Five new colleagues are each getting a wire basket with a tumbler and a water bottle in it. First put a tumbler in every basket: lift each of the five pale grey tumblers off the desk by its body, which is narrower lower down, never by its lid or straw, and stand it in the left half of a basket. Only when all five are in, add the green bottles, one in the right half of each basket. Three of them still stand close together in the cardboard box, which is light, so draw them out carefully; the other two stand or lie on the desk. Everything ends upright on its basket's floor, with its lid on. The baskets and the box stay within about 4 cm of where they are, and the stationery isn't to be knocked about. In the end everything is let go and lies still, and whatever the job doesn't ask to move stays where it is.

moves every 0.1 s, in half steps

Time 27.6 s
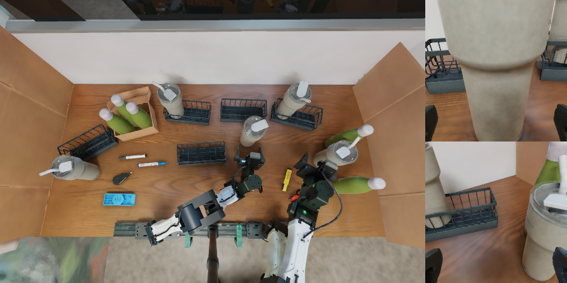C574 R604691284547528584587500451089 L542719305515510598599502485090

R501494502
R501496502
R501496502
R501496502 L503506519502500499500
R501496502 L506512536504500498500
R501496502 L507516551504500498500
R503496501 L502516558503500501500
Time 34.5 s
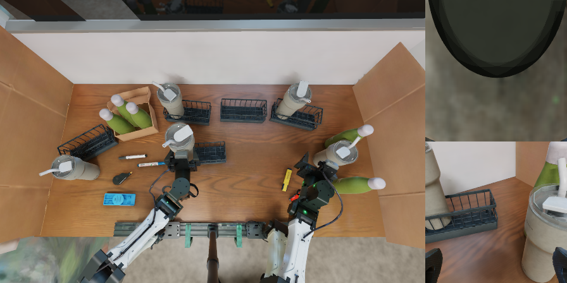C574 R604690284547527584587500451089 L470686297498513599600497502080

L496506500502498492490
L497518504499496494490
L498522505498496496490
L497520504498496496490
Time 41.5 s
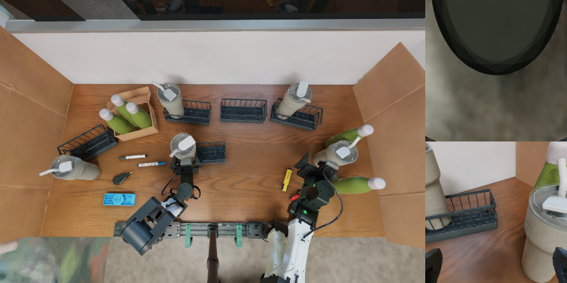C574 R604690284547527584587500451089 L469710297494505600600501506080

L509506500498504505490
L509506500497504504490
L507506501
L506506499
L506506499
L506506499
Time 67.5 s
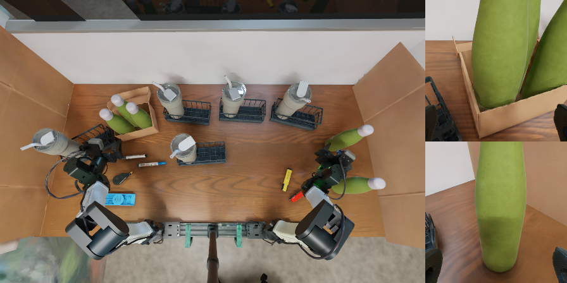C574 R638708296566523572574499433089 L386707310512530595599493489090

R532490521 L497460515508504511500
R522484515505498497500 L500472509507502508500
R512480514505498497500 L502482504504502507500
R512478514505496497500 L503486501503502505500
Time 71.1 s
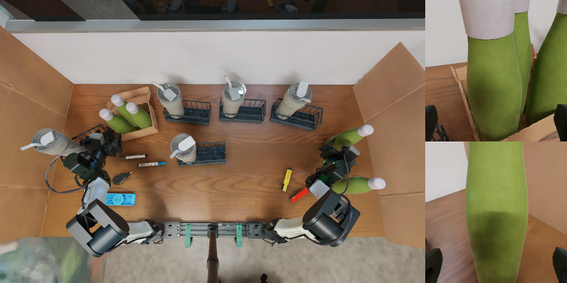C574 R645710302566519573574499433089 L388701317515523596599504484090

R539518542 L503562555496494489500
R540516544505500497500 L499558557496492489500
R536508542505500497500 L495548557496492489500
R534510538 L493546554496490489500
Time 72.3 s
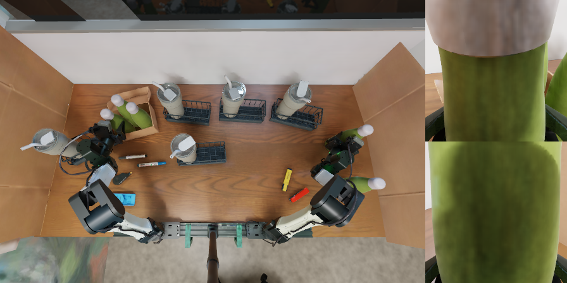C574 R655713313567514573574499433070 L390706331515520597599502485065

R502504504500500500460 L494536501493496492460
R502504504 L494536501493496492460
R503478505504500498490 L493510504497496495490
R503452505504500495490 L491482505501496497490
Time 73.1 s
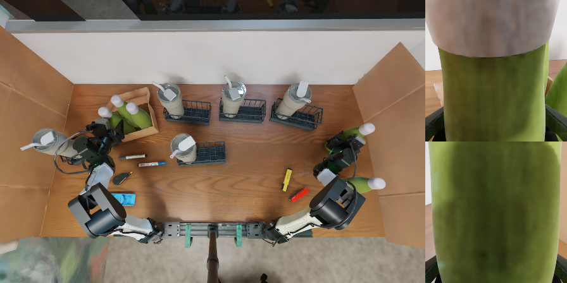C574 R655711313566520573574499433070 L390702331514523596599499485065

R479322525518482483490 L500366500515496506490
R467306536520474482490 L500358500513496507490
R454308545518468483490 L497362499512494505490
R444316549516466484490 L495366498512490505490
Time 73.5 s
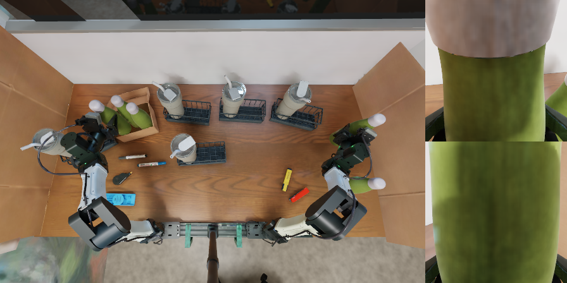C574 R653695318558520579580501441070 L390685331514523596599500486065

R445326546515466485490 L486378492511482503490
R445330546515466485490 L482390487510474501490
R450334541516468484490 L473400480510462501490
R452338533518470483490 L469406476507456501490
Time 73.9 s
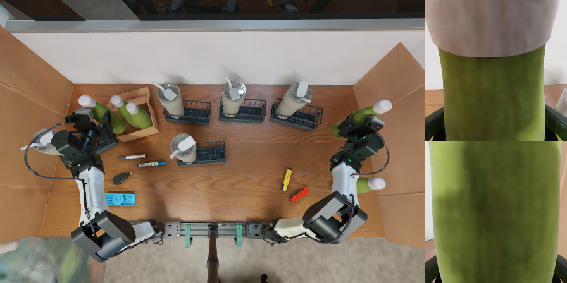C574 R649683325546521586588502452070 L389674328503523597600500497065

R439352534522472481490 L457414471507450501490
R423364535523472480490 L444418469510448501490
R402386542524472482490 L422432461514446504490
R389398547526472481490 L406446453516444505490
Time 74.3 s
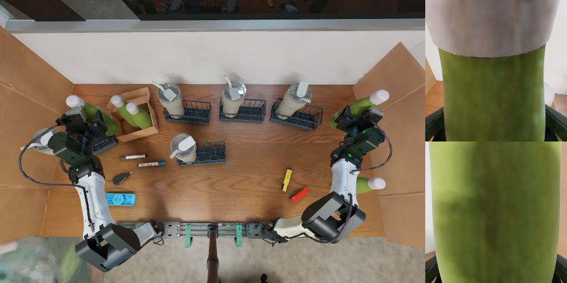C574 R640676332536515592593501464070 L383666324482523596598501518065

R387412543528474480490 L399464448522446506490
R389440535524478485490 L389486438524444507490
R406470524519482489490 L401518440521450505490
R423490517514484492490 L415536448519456501490
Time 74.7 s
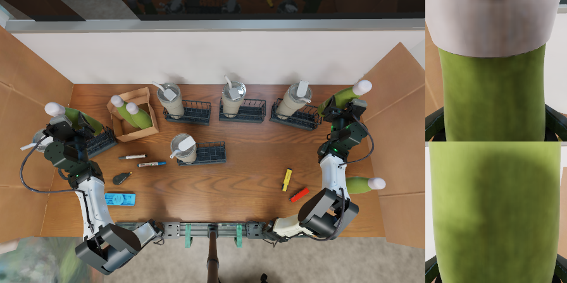C574 R625671340525502597597497475070 L370663317460508591592504540065

R449500512511488494490 L436542466515466499490
R467520511504492498490 L446554480509472495490
R481536511496494502490 L454570491499480489490
R486540508495496503490 L460576494493484488490
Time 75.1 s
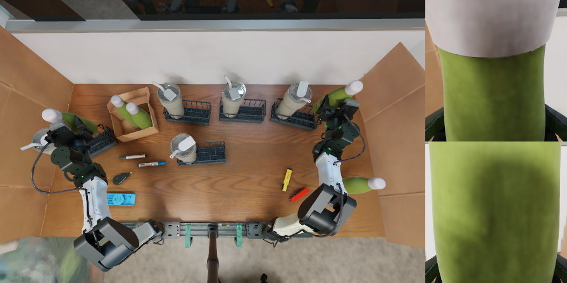C574 R622675343522501598598497478070 L364668316452504588588503548065

R486520503 L468560495496486489490
R485506501 L473544492498488492490
R484492500 L477530492501490493490
R483488498 L479524491502490495490
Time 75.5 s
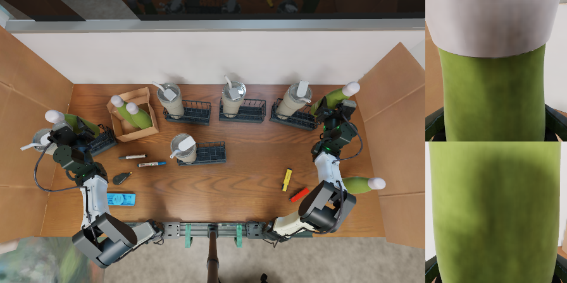C574 R623679343522503598598498478070 L363672316451507587587502549065

R483488498 L479522491502490495490
R483488498 L479522491502490495490
R483488498 L481524490500492496490
R483488498 L482524492500492496490
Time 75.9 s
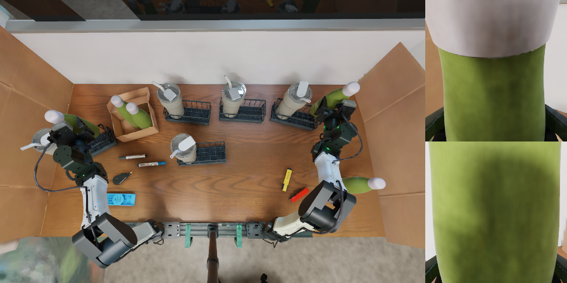C574 R622679343522503598598498478070 L363671316450507586587502550065

R483488498 L482524492500492496490
R485488497 L482522492500492496490
R489488497 L482522492500492496490
R494484497 L482522492500492496490
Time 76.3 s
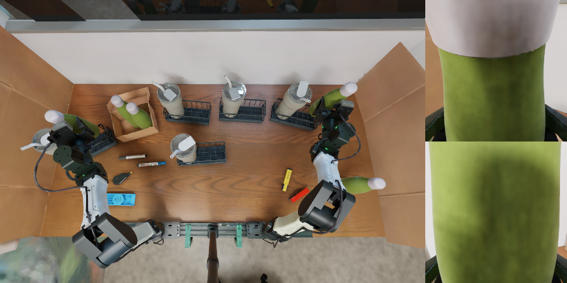C574 R621680344521503598598498479070 L363672316450507586587502550065

R495482496 L482522492500492496490
R495482496 L482524492500492496490
R495482496 L482520492503492496490
R495482496 L487516493501494497490
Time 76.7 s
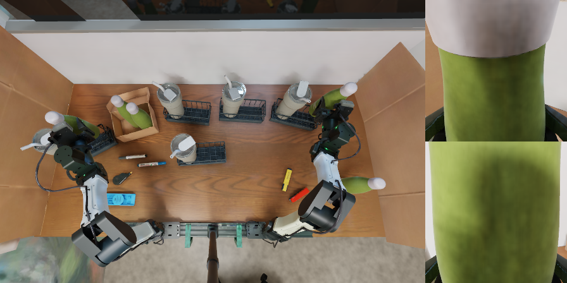C574 R621680344521503598598498479070 L362674316449507586586502551065

R495482496 L490508494
R495482496 L493506495
R495482496 L493506495
R495482496 L493506495
R495482496 L493506495
R495482496 L493506495
R498482496 L493506495
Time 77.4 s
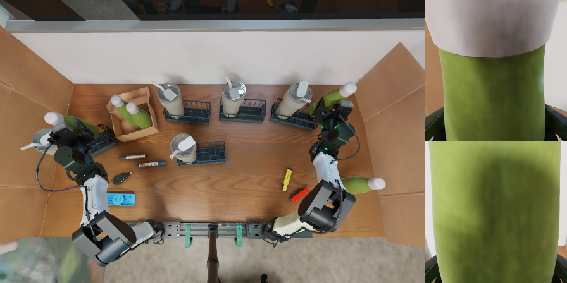C574 R621680344521503598598498479070 L361674315448507585585501552065

R498480496 L496506497
R498480496
R498480496
R498480496
R498480496
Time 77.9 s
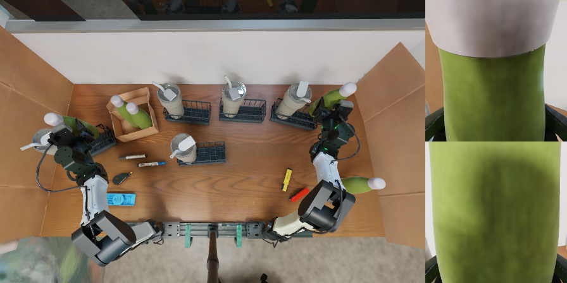C574 R621680344521503598598498479070 L361674315447507585585501553065

R498482496
R499484498
R499492498
hold
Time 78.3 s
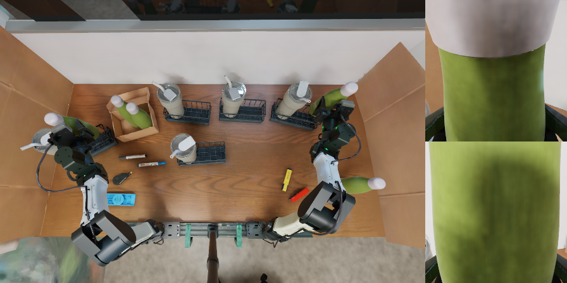C574 R620678343521502598598497479070 L361675315447507585585501553065

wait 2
R503518505496500502490 L497520506496500497490
R505538509493500504490 L492540511494500497490
R505556513489500504490 L490554515490500494490
R507574517485500506490 L492556514488500495490
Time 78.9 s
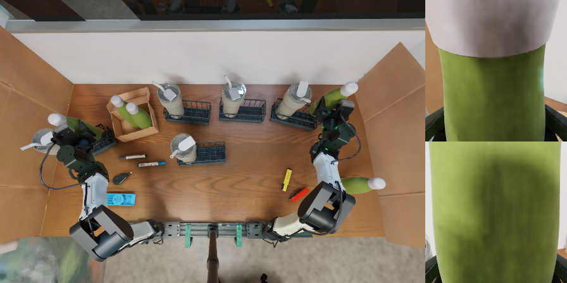C574 R620678343520502598598497480070 L359681317447512584585500553065

R510590518482500510490 L492550511490502494490
R511604519481500511490 L496544509491502496490
R512606518481500511490 L496544509491502496490
R511602517481500511490 L495544507491502496490
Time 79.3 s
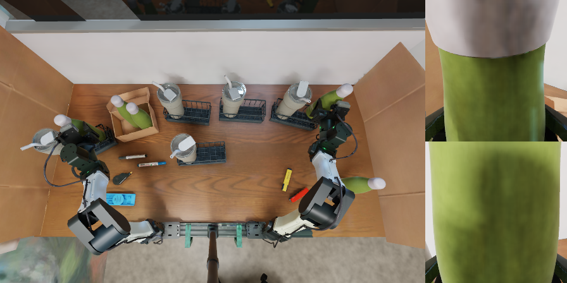C574 R621686345520507598598499480070 L358690318448518583585500553065

R509600513482500510490 L496544509492502498490
R508594511484500509490 L497538506494502497490
R508584510486500508490 L498528505
R508580510488500507490 L499520503
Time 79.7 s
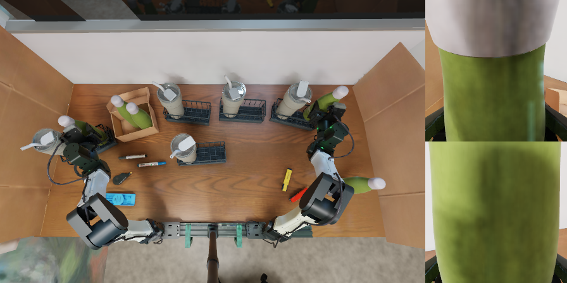C574 R621693346520511597598500480070 L357695319448521583585499553065

R507576508488500507490 L499524503495502498490
R506578506488500507490 L501528502492502498490
R506576506488500507490 L501530502492500498490
R505570504488500507490 L501530502492500498490
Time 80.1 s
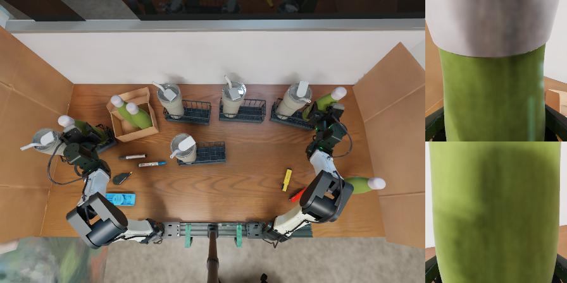C574 R622696346520512597598501480070 L357695319448520583585499553065

R505570504488500507490 L501530502493502495490
R505570504488500507490 L503530501491502496490
R505576504486500508490 L503530501491502496490
R504572503486500508490 L503530501491502496490
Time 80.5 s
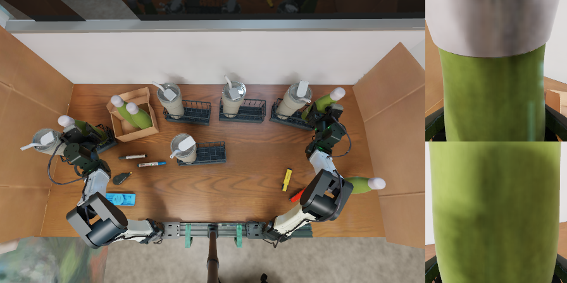C574 R622698346520514597598501480070 L357695319448520583585499553065

R504564503488500507490 L503530501491502496490
R504560503489500506490 L503530501493502495490
R504560503489500506490 L503528501493502495490
R504560503489500506490 L503530501493502495490
R504560503489500506490 L501530502491502496490
R504560503489500506490 L500530500491500496490
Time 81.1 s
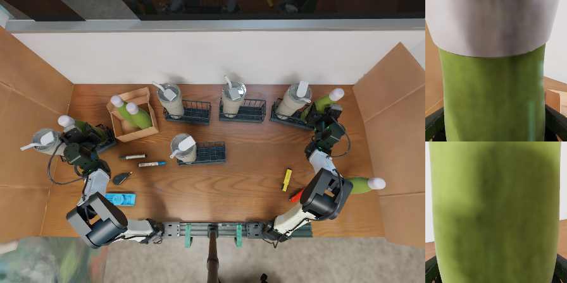C574 R622700347520515597598501480070 L357695319448520583585499553065

R503550501489500506490 L500528500492500498490
R502538499491500505490 L501528502494500497490
R502536499491500505490 L503530501493502495490
R502536499491500505490 L503530501491502496490
R502536499491500505490 L503530501491502496490
R502536499491500505490 L503528501493502495490
R502536499491500505490 L503528501493502495490
R502536499491502505490 L503528501491502496490
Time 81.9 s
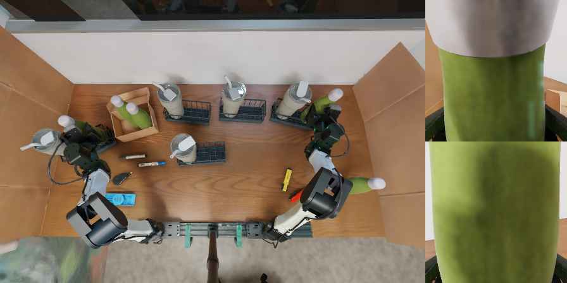C574 R622701347519515597598501480070 L357695319448520583585499553065

R502534499493502504490 L500528500491500496490
R503532501493502504490 L500528500492500498490
R502534499493502504490 L503528501494502497490
R502534499493502504490 L503530501493502495490
R502534499493502504490 L503530501491502496490
R502534499493502504490 L503528501491502496490
R502534499493502504490 L502530499491500496490
R502534499491502505490 L500528500492500498490
R502534499493502504490 L503530501493502495490
R504532498493502504490 L503530501493502495490
R502534499493502504490 L503530501491502496490
R502534499493502504515 L503528501491502496519
R502534499491502505515 L500528500491500496519
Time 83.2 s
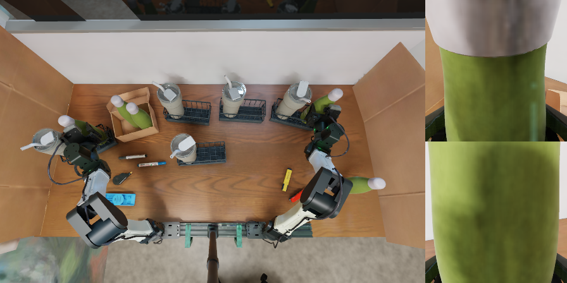C574 R622703347519517597598501480077 L357696319448521583585499553075

R504534498491502505513 L501528502494502497516
R504508498 L501522502495502498500
R502488499 L503518501
R502488499 L502516499
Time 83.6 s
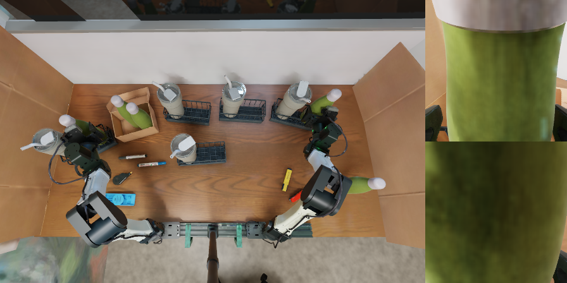C574 R622707347519520596598503480083 L357697319448522583585499553083

R500448484511502494500 L512498484498500501500
R499408469519502489500 L521482468499500503500
R494402447518502490500 L534472450
R489396433517500489500 L538454440
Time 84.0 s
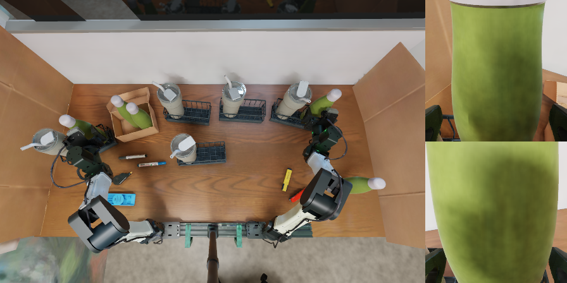C574 R620703343519518597598502481083 L360696315448522582584499554083

R495406421513504491507 L541456446499502503507
R500426416510508492507 L541472455496502500507
R507442400508512493500 L560484476495504498500
R513450386508516493500 L578488492492504498500
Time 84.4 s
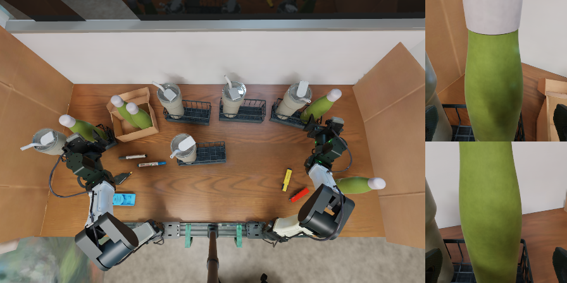C574 R619697329522517596597502477089 L367691309448524582585499553089

R521458372508520493500 L605492509490506494500
R521460368507520492500 L618490515489504492500
R522466365505520493500 L623492517489500492500
R520470366505520493500 L623496517489498492500
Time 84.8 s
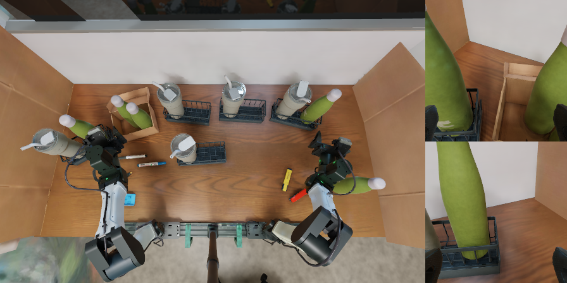C574 R624695307534516593594501465089 L389691313456533583588500547089

R519478367504520491500 L620498515489496492500
R517490368501520493500 L615492515491494491500
R511496366499518494500 L602480515494492494500
R505496367500518496500 L589464517500492496500
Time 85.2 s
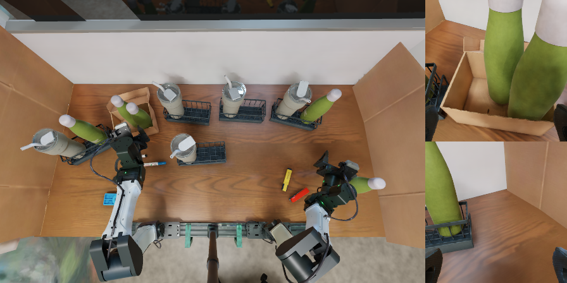C574 R628696284546517587588501453089 L411696316460544581590501544089

R499496373501516493500 L573468517501490497500
R494500380501516493500 L564480517500492496500
R499510389499516494500 L542496518498490496500
R506516394500518496500 L527510520494492497500
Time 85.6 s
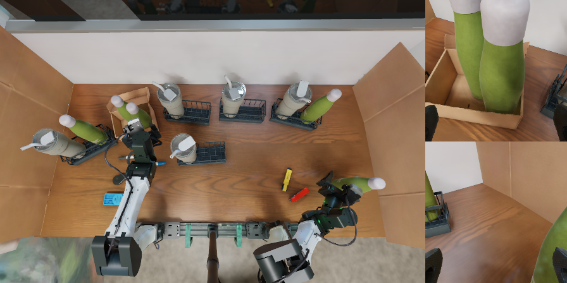C574 R630698263558518580581501441089 L421695319460546579589500545089

R519520405500516496500 L512506514496492497500
R527520417498514496500 L505496509
R534518436498510496500 L503490505
R535520451497508499500 L503488505
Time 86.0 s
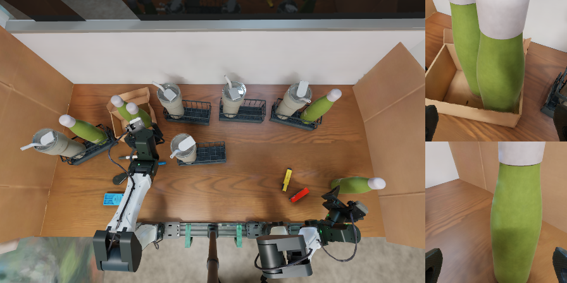C574 R636704249566520573574502433089 L422696320459548578588500547089

R529520473497506499500 L505490504
R525512487498504496500 L506490506
R517496493499504494500 L506490506
R512488493498504492500 L506490506
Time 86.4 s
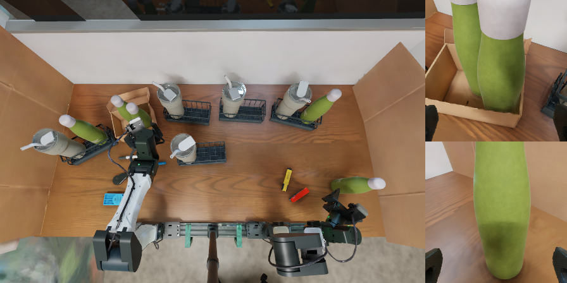C574 R639709247566523572573504432089 L422696320458547577588500547089

R511478494499502489500 L506490506
R511478494499502489500 L506490506
R511476494499504489500 L505492504
R511474494500504488500 L503498501
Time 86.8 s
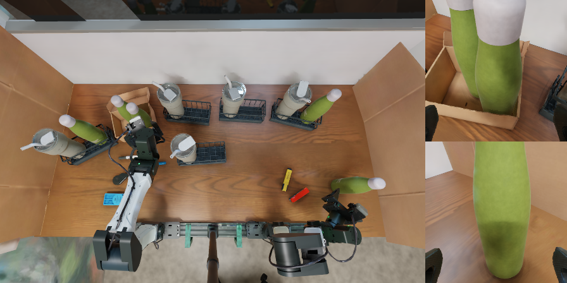C574 R639709247566523572573504432089 L422695321458547578588500547089

R511474494500504488500
R508476493500504491500
R508480493501504493500
R508480493500504491500
R508480493500504491500
R508480493500504491500
R508480493500504491500
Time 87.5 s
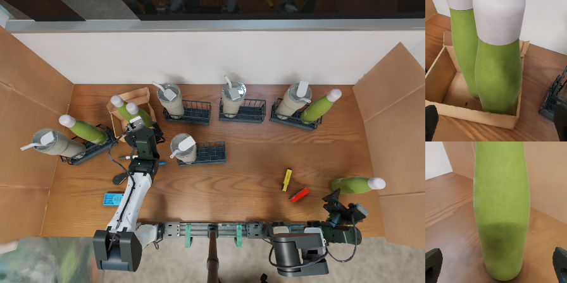C574 R639709247566522572573503432089 L422695320458547578588500547089

R508480493500504491500
R508482493499502494500
R506484494499502494500
R507486496
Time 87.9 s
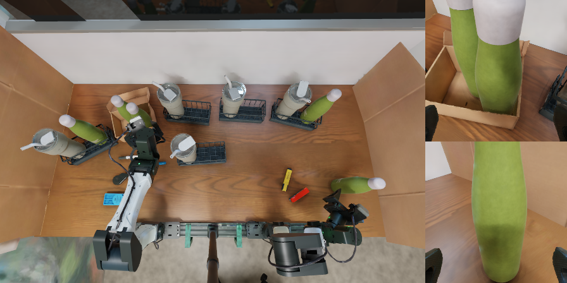C574 R639708246567521571573502431089 L422695320458547578588500547089

R505488497
R505488497
R504488500
R504488500
R504488500
R504488500
R504488500
R504488500
R504488500
R504492500
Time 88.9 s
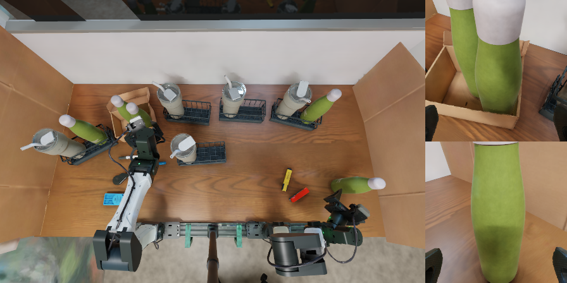C574 R640706246567520571572501431089 L422695320458547578588500547089

R502496499
hold
hold
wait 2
L495512512
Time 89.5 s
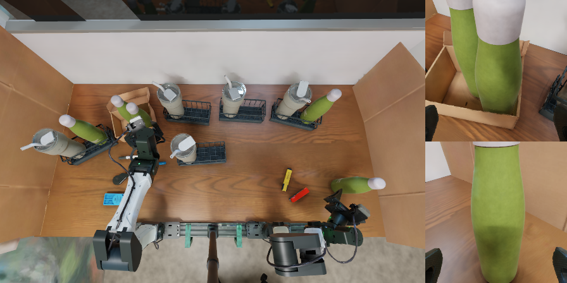C574 R640706246567520571572500431089 L423695321458547578588500547089

L490524524503500501500
L482536537504500503500
L479540541504502503500
L472542540
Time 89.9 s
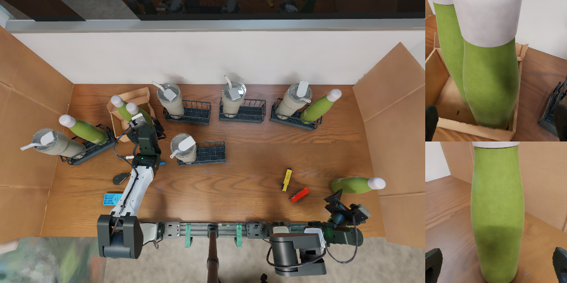C574 R640706246567520571572500431089 L421700327458545579588499548089

L471534539500504504500
L477518533502504504500
L480508529502504504500
L482504526
